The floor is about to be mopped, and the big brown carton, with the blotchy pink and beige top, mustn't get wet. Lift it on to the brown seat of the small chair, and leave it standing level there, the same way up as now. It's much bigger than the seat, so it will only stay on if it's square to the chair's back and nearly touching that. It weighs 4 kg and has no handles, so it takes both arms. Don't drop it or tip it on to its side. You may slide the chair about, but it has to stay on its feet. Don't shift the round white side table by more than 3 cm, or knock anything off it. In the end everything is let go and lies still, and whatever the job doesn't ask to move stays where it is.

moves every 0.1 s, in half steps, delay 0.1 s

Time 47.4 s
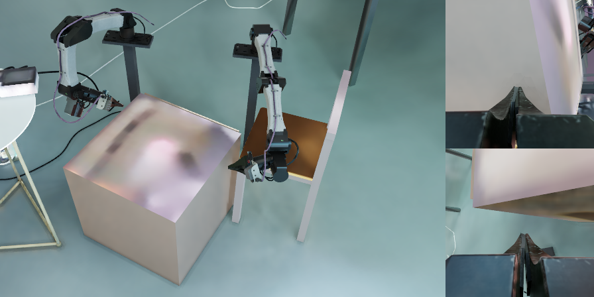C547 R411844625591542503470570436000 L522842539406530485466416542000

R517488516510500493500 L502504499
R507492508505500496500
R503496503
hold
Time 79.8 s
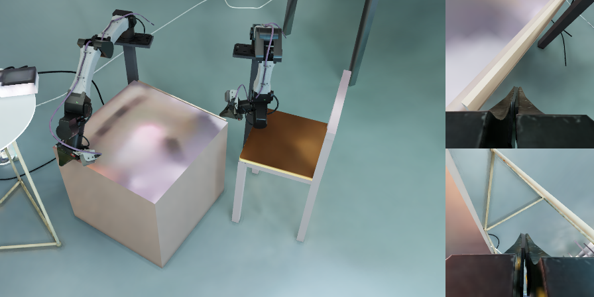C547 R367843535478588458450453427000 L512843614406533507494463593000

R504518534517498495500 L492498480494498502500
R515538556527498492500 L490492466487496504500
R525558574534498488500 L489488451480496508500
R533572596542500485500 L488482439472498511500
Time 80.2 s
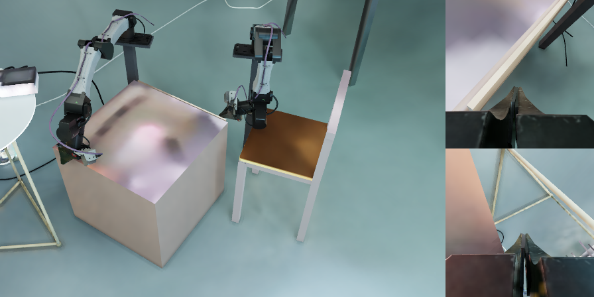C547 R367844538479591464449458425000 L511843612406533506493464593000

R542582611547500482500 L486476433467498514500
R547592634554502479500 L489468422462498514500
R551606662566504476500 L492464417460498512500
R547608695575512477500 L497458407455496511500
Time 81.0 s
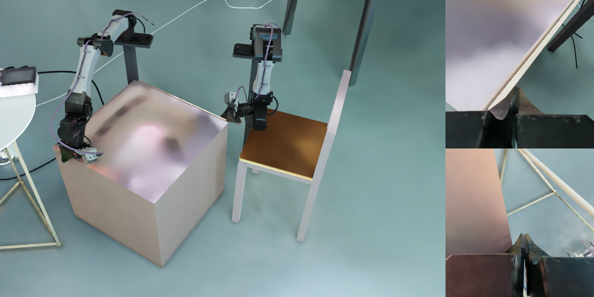C547 R367844541477591466449459425000 L511843608405531502493470595000

R533578781595552484500 L512448354436496503500
R536578777592550480500 L510446355434498501500
R543576773592548478500 L508446353432498502500
R552580748587538476500 L502448370436500503500
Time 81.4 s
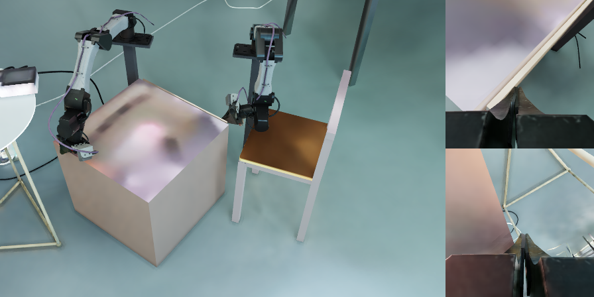C547 R363843550470592474439460432000 L513843605406533501491471595000

R560584720582530473500 L499452385441500505500
R568586709581522471500 L497450388443502505500
R568586709581520471500 L497450388443502505500
R569590713583520471500 L497450388443502505500
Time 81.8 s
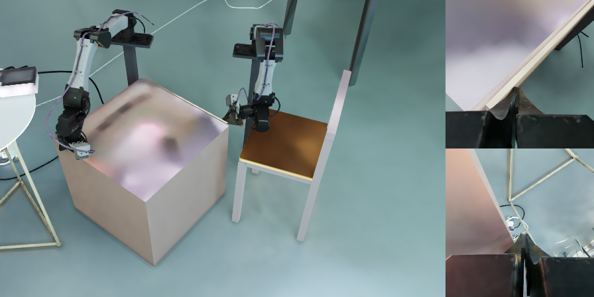C547 R362842553467591476435460436000 L513843604406534500490471595000

R567590714583518471500 L497450388443500505500
R567590714583518471500 L497450388441500505500
R565590714583518471500 L497450388441500505500
R564590712583518471500 L497450388441500505500
R566588710583518471500 L497450388441500505500
R559578731584522473500 L505444377425500508500
R553568749586526474500 L512436367408498513500
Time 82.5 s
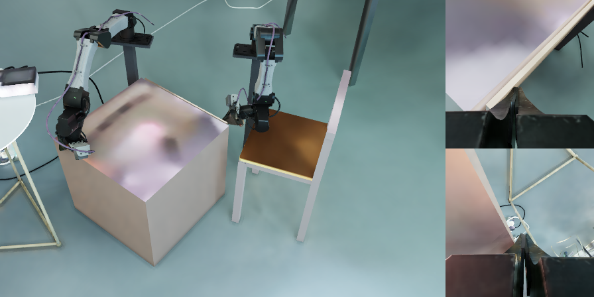C547 R362842553467591476434460436000 L513843604406534500490471595000

R548554763589542475500 L509432349397502512500
R546546768590556473500 L503426332392504510500
R551540779589568471500 L495426324397506506500
R559532798588572467500 L492424314399506505500
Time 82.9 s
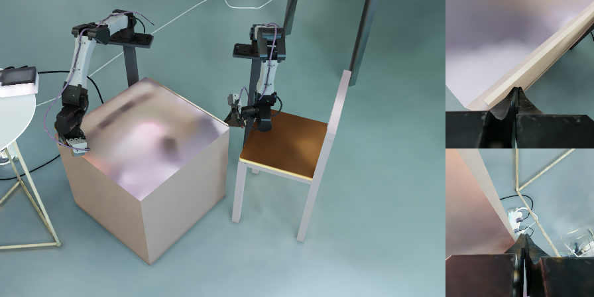C547 R359842561464592483427461444000 L515844600406533495489483598000

R574526812589574463500 L488424307401506505500
R588524816588574461500 L482422309403508504500
R605522796581568459500 L472422325412510506500
R615518776575564456500 L463424344424510504500
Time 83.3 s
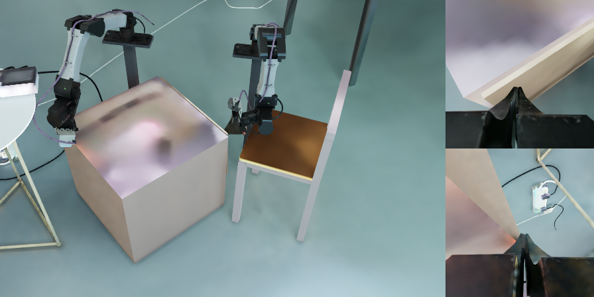C547 R353841583464593502411467468000 L516843585407534488489504599000

R626514750568556454500 L457428365433512506500
R631510726561552454500 L451432381442514507500
R627510683556540456500 L459434406448512509500
R622508647550530458500 L466436429455510511500
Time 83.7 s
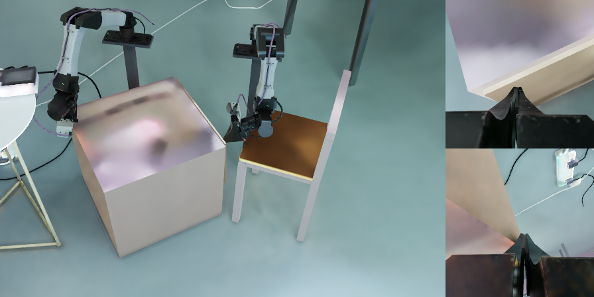C547 R355842601467593517406470481000 L515841573408536484489516598000

R617506623545524457500 L465440448462512514500
R616506620545520455500 L466440450462512514500
R616508621545520455500 L466440450462512514500
R617508623547518454500 L466440450462512514500
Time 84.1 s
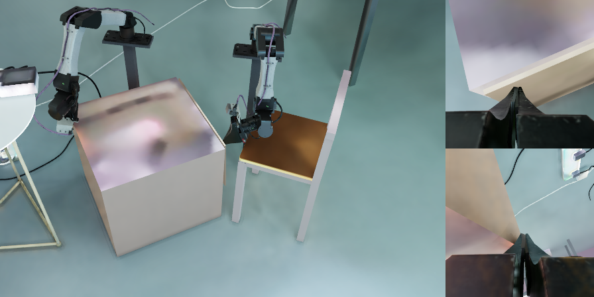C547 R355842601467593517406470483000 L515841573408536484489517598000

R617508623547518454500 L466440450462512514500
R617508623547518454500 L466440450462512514500
R617508623547518454500 L466440450462512514500
R617508623547518454500 L466440450462512514500
R621508637545520455500 L458452444461510516500
R623508651545522455500 L450464438459510517500
R633504671543534456500 L438472425457512517500
R641502689542546454500 L426478422457516515500
R652500698542556452500 L415470419460518512500
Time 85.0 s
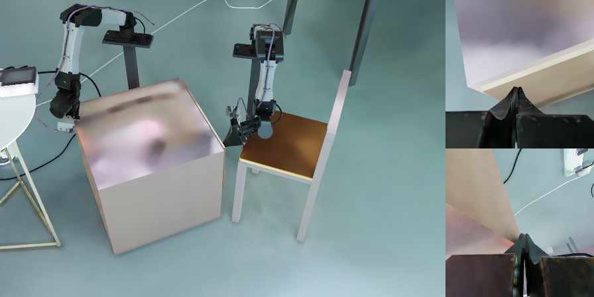C547 R357841608467592520406469487000 L514844568408533480487520597000

R658498699539560450500 L406464426462520512500
R500500500500500500500 L500500500500500500500
R500500500500500500500 L500500500500500500500
R499500484 L503496524
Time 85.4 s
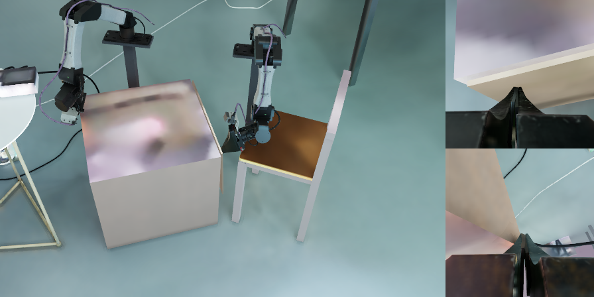C547 R360842618471592526404471497000 L513846566408534481487519597000

R512494513 L499486502
R516494518505500496500 L499482490492502500500
R513494517505500496500 L498482488490500501500
R513494515505500496500 L498480488490500501500
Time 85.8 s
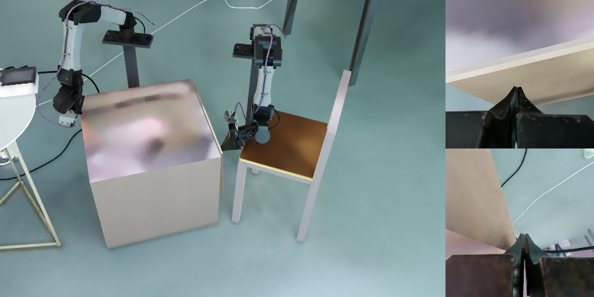C547 R360843616471593524404471497000 L513848569408534483488515598000

R513494515505500496500 L500480485490500501500
R513494515 L499480484490500501500
R512492511 L500478479488500502500
R508490506 L500478479488500502500
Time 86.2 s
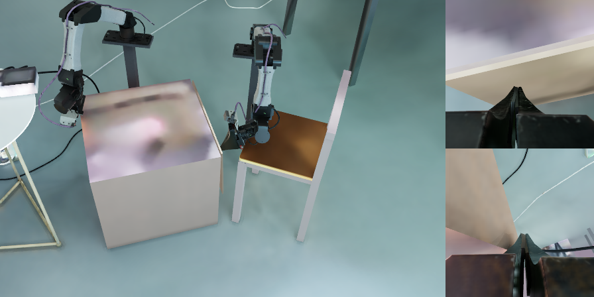C547 R361844617472593525404472496000 L513848570408535483488515598000

R502490501 L499480484490500501500
R502490501 L498484486494500502500
R502490501 L500488492
R502490501 L499496498
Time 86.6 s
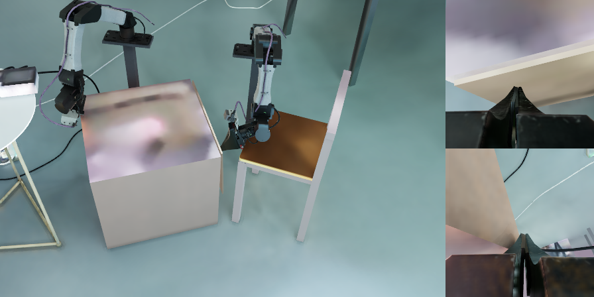C547 R361844618472593525404472496000 L513846568408534482488520597000

R502490499
R502492499
R499496498
hold
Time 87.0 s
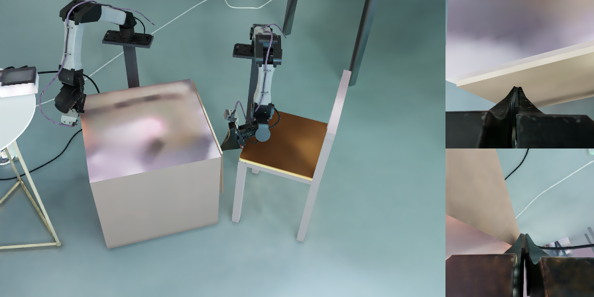C547 R361842618472592526404473496000 L513845568408533482488520597000

hold
hold
R502504485500490494500 L508488500496496501500
R502508472502482487500 L516478499490490503500
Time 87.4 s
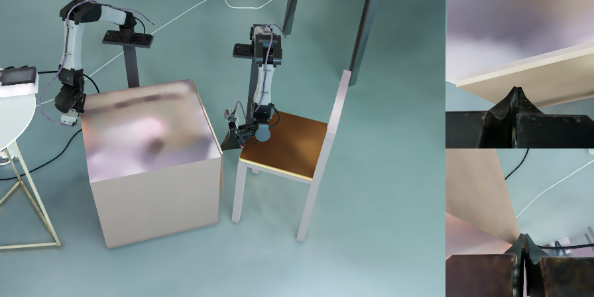C547 R362842618472592526404473496000 L513845568407533482488519597000

R505508474501482489500 L514478498492492502500
R505512482502486491500 L508484491492494502500
R524520516509492487500 L493482483490500503500
R536524535516494483500 L482480489489504505500
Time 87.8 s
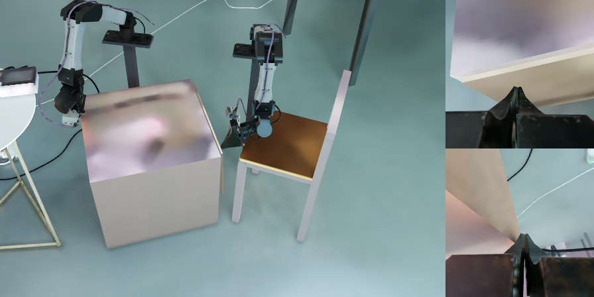C547 R363841615475594524403476492000 L514843568408531478484521597000

R546526549521496479500 L477478492489506505500
R558526562525498473500 L474476495490508507500
R571524575528502469500 L468476497489510505500
R582522586533504463500 L465478496489512505500
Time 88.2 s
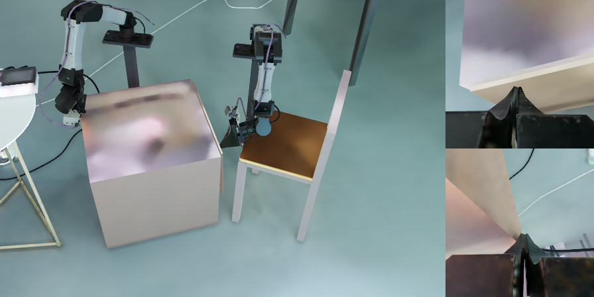C547 R363841615476594524403477490000 L512841567407528478485524596000

R595520605534512460500 L460480491487512506500
R607518624537518457500 L452476485485514507500
R612514635537526457500 L445478477485516507500
R617514646537532457500 L439478470483516507500
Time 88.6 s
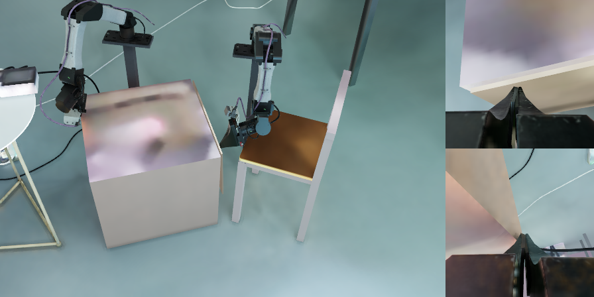C547 R364841616476594525403477491000 L512840567406528478485523596000

R621514649535540458500 L431482466483518505500
R621512645531546459500 L428488470483520505500
R623512638527548458500 L423494473485520507500
R625514631523550460500 L421502480488520508500
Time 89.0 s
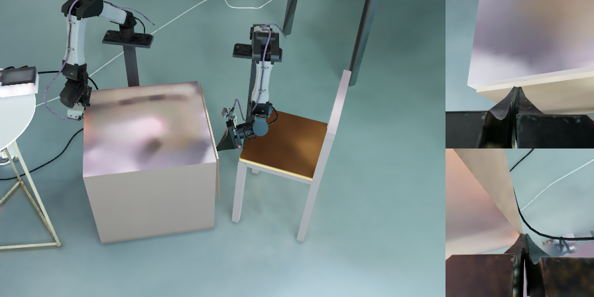C547 R369839628480593532402480499000 L509837560406527478486527595000

R624516625521550460500 L417510488490522507500
R590514590512544478500 L415516490489522505500
R500500500500500500500 L500500500500500500500
R500500500500500500500 L500500500500500500500
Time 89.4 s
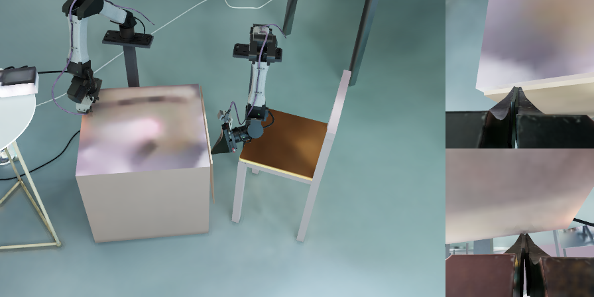C547 R382838643497590543401492511000 L504835554405524480489532594000

R476500468495492506500 L512504513
R479504479495494506500 L506502505
R486504496499494504500 L506502505
R487504498501494502500 L506504505
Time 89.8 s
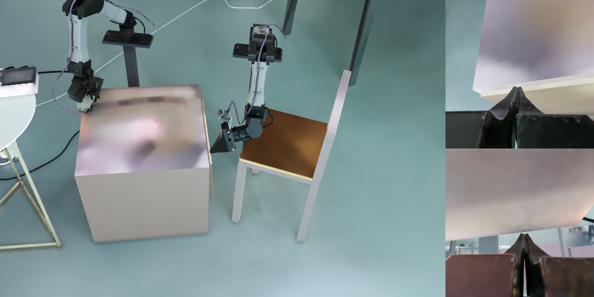C547 R382838642498591542401492513000 L503835555405524481489531594000

R487504498501494502500 L506504505
R479488492499494502500 L516504506
R473470485499494502500 L529504506501496496500
R456462472 L535508506504494493500
R442458459 L535514506505492488500
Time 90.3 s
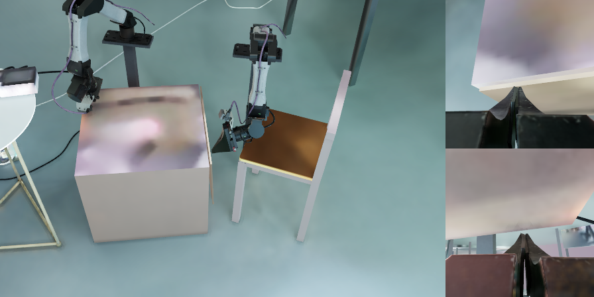C547 R381837640497591542401492511000 L506835555405524481489531595000

R430472454496502499500 L527524506506490486500
R427484459495506497500 L521536508509486483500
R434508468491510492500 L519544507510484478500
R443528471486512488500 L517548501510482476500
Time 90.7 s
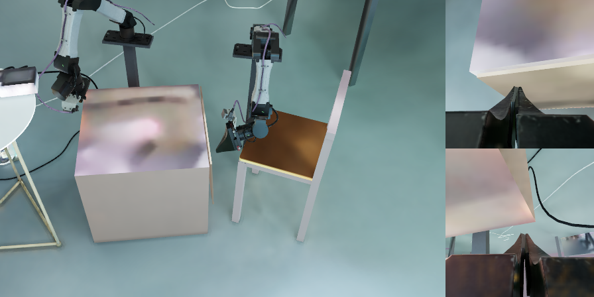C547 R369831628495594534402490514000 L509837557407528478487528595000

R462558478483514484500 L513548496510480476500
R478574484480514481500 L510550497508480479500
R490570482481510485500 L509542495507484481500
R493572477480508489500 L502538493504486484500
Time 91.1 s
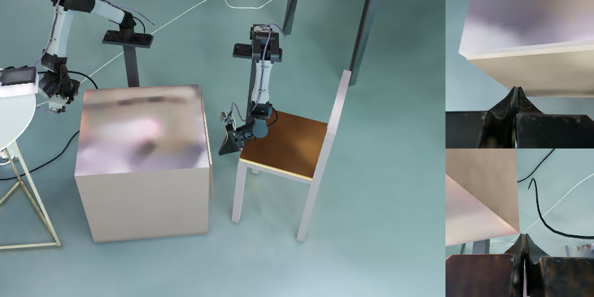C547 R362834625501596527403495522000 L512841558411537473482525595000

R494570473479508492500 L498538492502488487500
R495570476479508494500 L496540495503490489500
R494568481481508493500 L496542499503490489500
R494556487486506496500 L498540501503492491500
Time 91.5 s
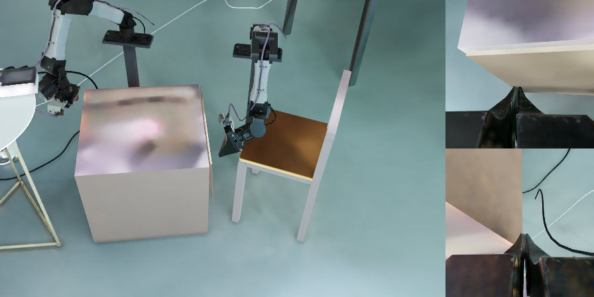C547 R362840623504598520403499526000 L512843557413541471480525595000

R500554494490504495500 L499544502503492491500
R501552498492502494500 L497546505504494493500
R504554501494502494500 L497548505504494493500
R505556503494504495500 L495550506504494493500
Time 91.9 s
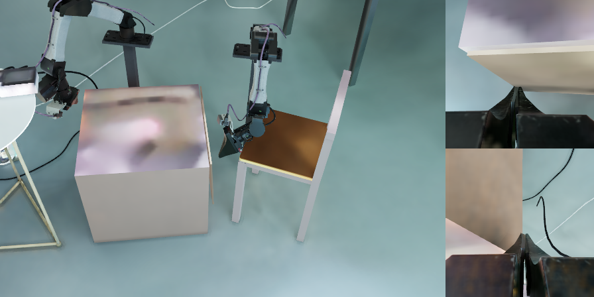C547 R361843621504599516404500527000 L512843556414542470479526594000

R505556503494504495500 L495554506506494492500
R505552503494504495500 L496554507506494492500
R506548505496504495500 L497550505505494494500
R506542506496504495500 L497546503505494494500
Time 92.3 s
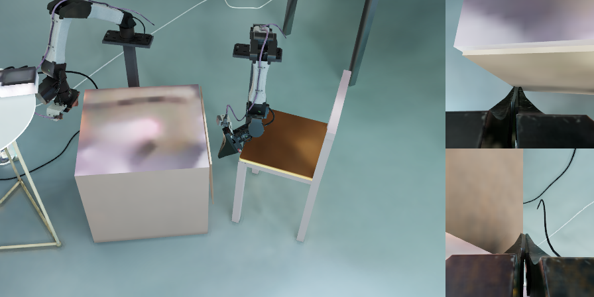C547 R361845621504599515404500527000 L511844557415543470479525594000

R506540506498502494500 L499542502503494495500
R506538506498502494500 L499542502502494493500
R506538506498504494500 L499542502502494493500
R504530507498502494500 L499538504503496495500
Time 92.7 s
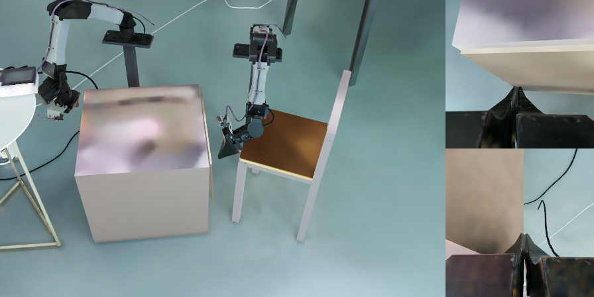C547 R362848621506599515404502527000 L511847557416544469478525594000

R499518502 L500524500
R497506497 L502506493
R499500496 L502496491
L501496496
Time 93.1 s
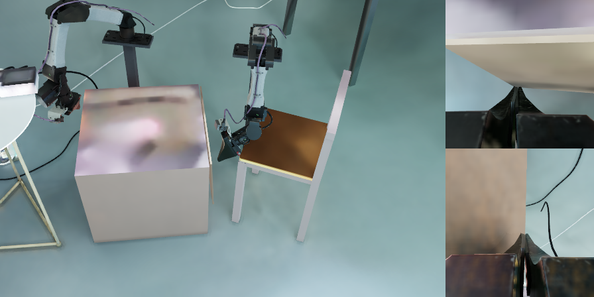C547 R362850622507599514404503529000 L511850557417545468477524594000

hold
hold
hold
R511496503500502500500 L491498497
